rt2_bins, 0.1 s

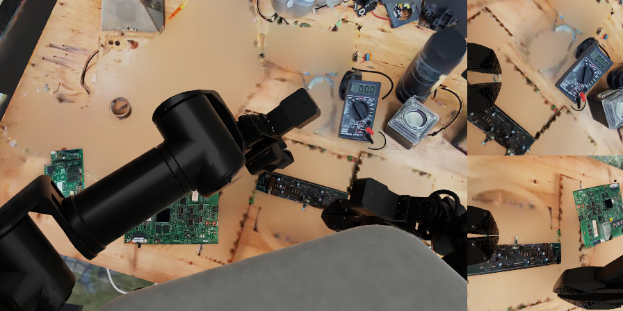R 285 -166 43, 18 53 -83, 95 -32 0, 0. L 412 -93 57, 20 -44 -88, -90 -43 1, 10. Camera 149 16 964, 27 -1 -96, -3 -100 0

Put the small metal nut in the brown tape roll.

0 128 128 128 128 128 128 255 136 150 127 130 129 129 255
